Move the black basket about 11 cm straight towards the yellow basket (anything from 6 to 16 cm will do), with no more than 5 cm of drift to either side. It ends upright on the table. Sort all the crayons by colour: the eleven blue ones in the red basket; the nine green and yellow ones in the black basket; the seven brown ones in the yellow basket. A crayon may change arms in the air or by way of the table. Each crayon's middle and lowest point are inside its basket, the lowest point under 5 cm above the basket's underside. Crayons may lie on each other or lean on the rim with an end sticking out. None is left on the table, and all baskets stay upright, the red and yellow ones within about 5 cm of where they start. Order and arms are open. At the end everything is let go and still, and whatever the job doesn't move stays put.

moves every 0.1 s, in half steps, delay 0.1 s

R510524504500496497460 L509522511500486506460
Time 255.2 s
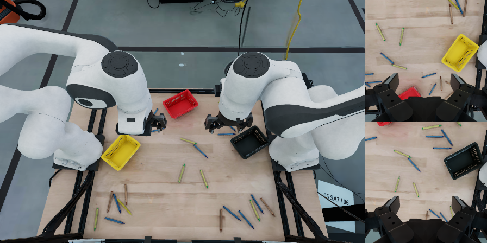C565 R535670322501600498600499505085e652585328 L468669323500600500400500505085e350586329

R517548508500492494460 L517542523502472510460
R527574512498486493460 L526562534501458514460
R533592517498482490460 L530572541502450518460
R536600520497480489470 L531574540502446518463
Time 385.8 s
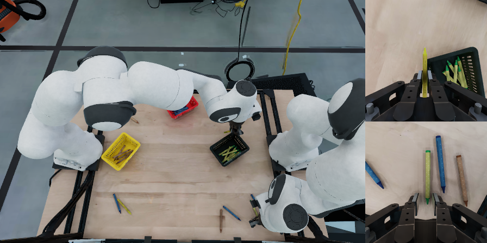C565 R579751254500600500595499532023e596588292 L556731347506600498530497405008e451611326

L458486415503496511492
L460496417503496511492
L461508421503494511492
L464536448505494510492
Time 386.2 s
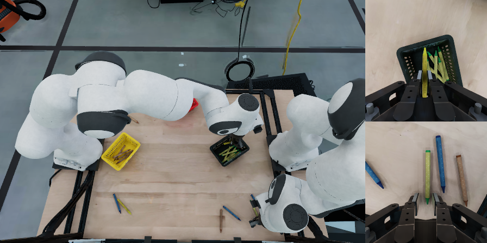C565 R579751254500600500595499532023e596588292 L555732333504600498530497405008e450611321

L468560473505496510492
L473570497506496508492
L482570511506496505492
L489548512506496503514
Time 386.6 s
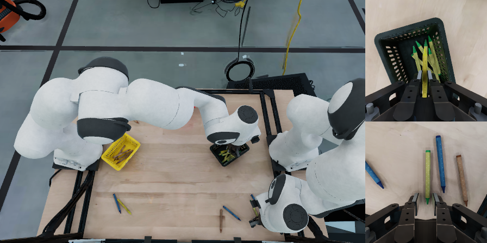C565 R579751254500600500595499532023e596588292 L551740328500600498530498405008e452613319

L496526507504496501510
L500496506503496500510
L502476504
L502456504
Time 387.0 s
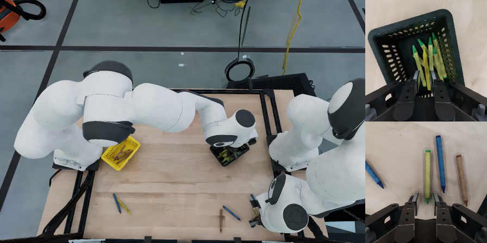C565 R579751254500600500595499532023e596588292 L551743329500600499530499405018e453615319

L499440504
L493428505
L486420506502496504500
L481438509503496506500
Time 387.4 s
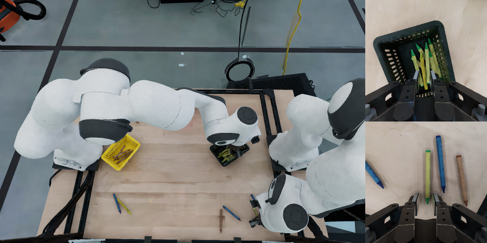C565 R579751254500600500595499532023e596588292 L553736328503600498530497405018e451613319

L476458511505496507500
L475478512505496507500
L474492511506496508500
L474494511506496508500
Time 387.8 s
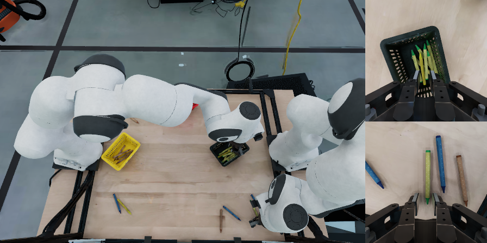C565 R579751254500600500595499532023e596588292 L554731328503600497530497405018e450610319

L474494511505496507500
L479494508504496504500
L485492505
L487492502
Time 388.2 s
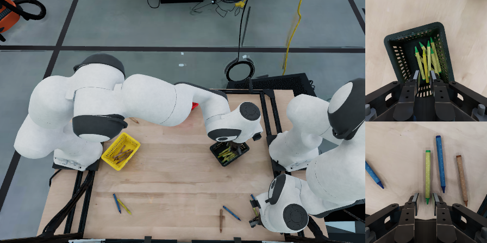C565 R579751254500600500595499532023e596588292 L552732330500600500532499405018e449609320

L493494499
L497496497
hold
hold
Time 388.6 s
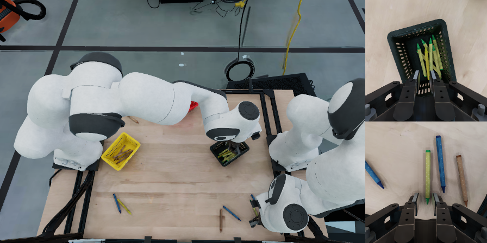C565 R579751254500600500595499532023e596588292 L550730329500600500532500405018e448608320

L503502500
L504502501
L504502501
L504502501
L504502501
L504502501
L503502500
R500500500500500500477 L481502515500504506510
R500498500500500500477 L458502532502510510510
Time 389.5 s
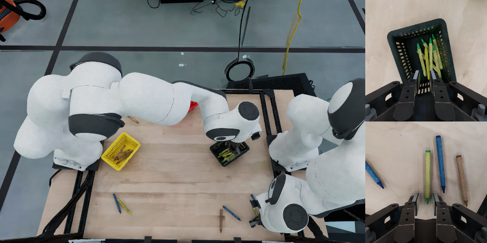C565 R579751254500600500595499532019e596588292 L550730330500600500532500405020e448608320

R500500500500500500481 L434502545502516515507
R500500500500500500491 L419500553501520517500
R500486500500500500493 L410494553499522518500
R499472501500500500493 L408490554498522520500
